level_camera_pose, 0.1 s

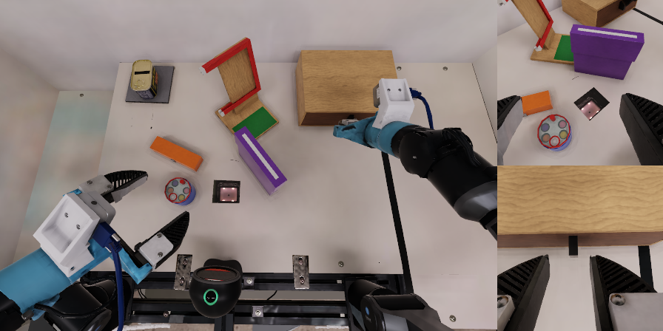R 256 495 244, 1 82 57, 100 0 -1, 37. L -153 385 52, 55 57 62, 75 0 -66, 92. Camera 585, -1 96 28, 100 1 0
R564624311501582557600500499037 L462596263555557562575500434092

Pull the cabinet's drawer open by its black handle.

R564625312501582557600500499036 L462596263555557562575500434093
